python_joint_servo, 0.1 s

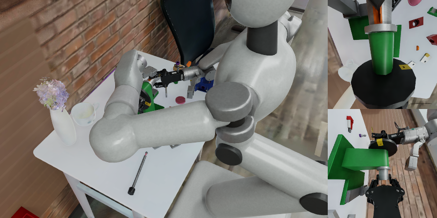R joints 19 60 -69 -104 -42 5 -31, 412 -92 150, 72 70 -1, 0 1 100, 36. L joints -77 29 93 -97 -14 65 -54, 417 69 106, 14 -5 -99, -99 -2 -14, 5. Camera -76 710 983, 32 -60 -73, -88 -47 0
right.servo_j([0.330, 1.052, -1.207, -1.813, -0.738, 0.090, -0.547])
right.gripper.move(0.036)
left.servo_j([-1.343, 0.511, 1.621, -1.692, -0.243, 1.137, -0.949])
left.gripper.move(0.005)

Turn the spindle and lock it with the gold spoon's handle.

right.servo_j([0.331, 1.049, -1.204, -1.819, -0.733, 0.092, -0.549])
right.gripper.move(0.000)
left.servo_j([-1.343, 0.496, 1.619, -1.689, -0.244, 1.146, -0.947])
left.gripper.move(0.000)
